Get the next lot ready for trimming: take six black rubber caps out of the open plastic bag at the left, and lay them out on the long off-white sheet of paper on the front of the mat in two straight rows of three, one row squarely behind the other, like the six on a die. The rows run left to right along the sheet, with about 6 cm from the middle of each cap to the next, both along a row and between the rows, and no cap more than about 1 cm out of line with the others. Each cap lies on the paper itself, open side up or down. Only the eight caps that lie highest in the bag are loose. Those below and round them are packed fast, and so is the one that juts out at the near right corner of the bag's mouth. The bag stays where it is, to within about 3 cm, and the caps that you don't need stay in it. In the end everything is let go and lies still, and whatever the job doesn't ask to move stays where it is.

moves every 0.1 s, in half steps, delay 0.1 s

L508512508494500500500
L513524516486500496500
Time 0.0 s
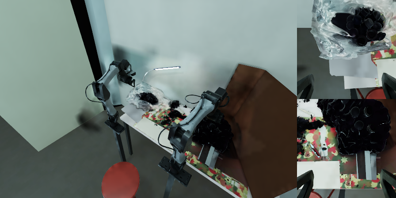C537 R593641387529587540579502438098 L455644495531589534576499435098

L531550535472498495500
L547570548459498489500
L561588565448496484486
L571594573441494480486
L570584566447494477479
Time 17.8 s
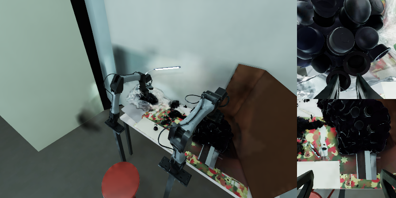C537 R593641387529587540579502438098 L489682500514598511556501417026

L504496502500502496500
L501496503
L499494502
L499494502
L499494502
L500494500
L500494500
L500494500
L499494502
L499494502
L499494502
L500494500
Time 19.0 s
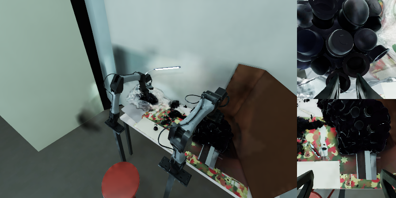C537 R593641387529587540579502438098 L489682500516598510555500417026

L500494500
L500496500
L503502503
L503510508
L505520509
L504532510
L505536509
L508536508
L508532508
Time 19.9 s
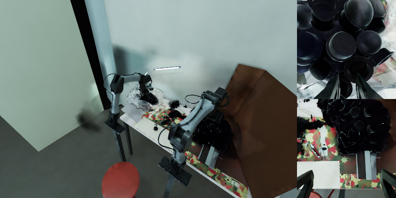C537 R593641387529587540579502438098 L490685501516598511555500417026

L507528505
L505522504498498499500
L503520503
L503516503
L502514501
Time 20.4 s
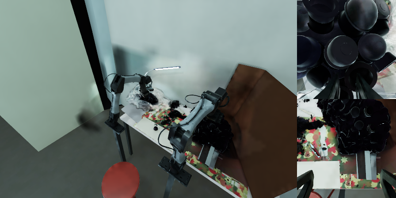C537 R593641387529587540579502438098 L491688502517598511555500417026

L502514501
L500514500
L500514500
L500514500
L500514500
L500514500
L498512499
L498506499
hold
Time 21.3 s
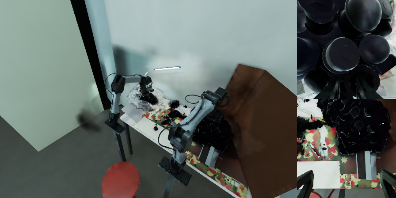C537 R593641387529587540579502438098 L491690502517598510555499417026

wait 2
L500500500500500500495
L500498500500500500495
L500500500500500500493
L500500500500500500493
L500500500500500500493
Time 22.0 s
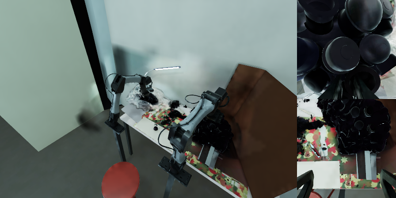C537 R593641387529587540579502438098 L491690502517598510555499417017

L500500500500500500493
L500500500500500500494
L500498500500500500495
L500500500500500500495
L500500500500500500495
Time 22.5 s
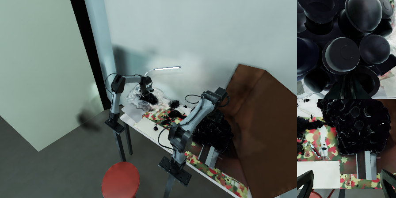C537 R593641387529587540579502438098 L491690502517598510555499417010

L500500500500500500495
L500484500500500500506
L500470500
L500442494
L502418490
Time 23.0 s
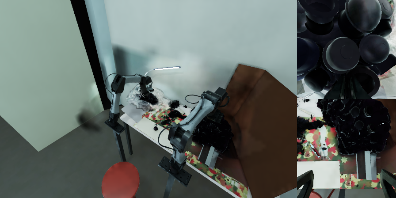C537 R593641387529587540579502438098 L491689502517598510555499417010

L506404455500498500500
L507402416499496502500
L508428369498494504500
L506442342502490501500
L502472336503484499500
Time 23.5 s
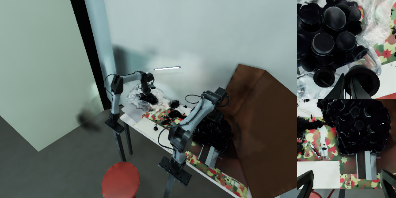C537 R593641387529587540579502438098 L495676491518598509554498416010

L497498342502480501500
L502526357504476502500
L509540367504476500500
L515550376509474495500
L520552380508474491500
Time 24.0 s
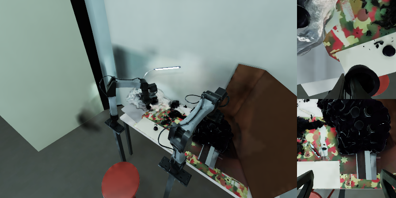C537 R593641387529587540579502438098 L496682456511599508556500417010

L523552384510472487500
L528552384509472484500
L530552393508474486500
L529558400507474488500
L525562426506476492500
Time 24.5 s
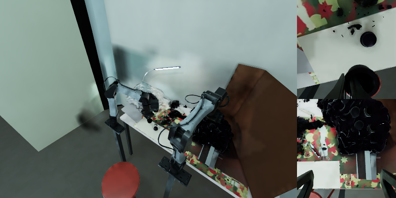C537 R593641387529587540579502438098 L499697427512599511562501422010

L520558441506478492500
L515550465506482492500
L513546479508486492500
L509538493508490492500
L510534498507494494500
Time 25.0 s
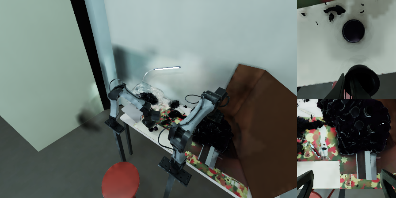C537 R593641387529587540579502438098 L500709417512598512568501427010

L507526503507496494500
L507522505507498494500
L505516504506498496500
L502514505508498497500
L502510505508498497500
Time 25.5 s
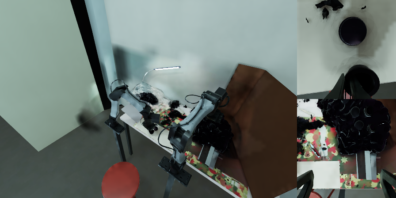C537 R593641387529587540579502438098 L501714417514598512569499428010

L500508506507498499500
L498504506507500499500
L498502506507500499500
L498500506507500499500
L498500506508500501500
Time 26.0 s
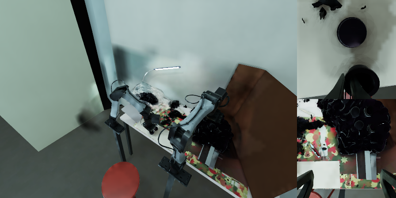C537 R593641387529587540579502438098 L502715417515598512569499428010

L498498506508500501500
L498498506508500501500
L498496506507500499500
L498494506507500499500
L498494506507500499500
L498494506507500499500
L498494506507500499500
L498494506507500499500
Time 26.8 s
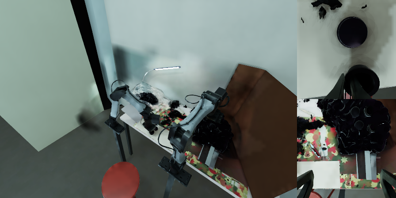C537 R593641387529587540579502438098 L502716417514598513569499428010

L498496506506500500500
L497496503
L497496503
L497496503
L496496500
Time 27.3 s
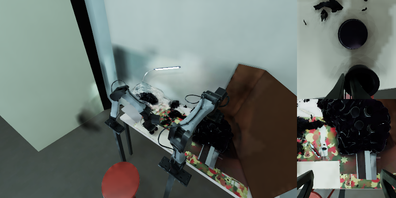C537 R593641387529587540579502438098 L502715418515598515569500428010

L496496500
L496496500
L497496501
L497496501
L497496501
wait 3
L500498500500500500516
L501500498500500500516
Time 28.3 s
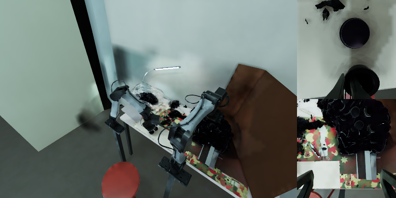C537 R593641387529587540579502438098 L501715418514598515569501428014

L501500498500500500510
hold
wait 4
L501486498
L501472498
L498436495500498500500
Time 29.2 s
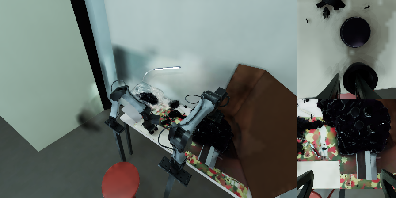C537 R593641387529587540579502438098 L501715418513598515569502428024

L499404493499496497500
L490380528497492497500
L478374567497488497500
L462394610499486502500
L457416638500488506500
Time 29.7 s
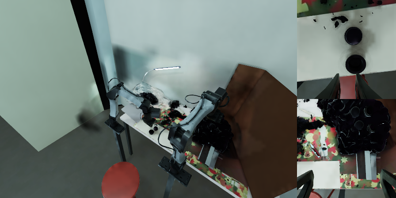C537 R593641387529587540579502438098 L501698422515598515573499432024

L455432642499494508500
L459434637497498507500
L465432633494502504500
L469428630493504501500
L469434630494506500500
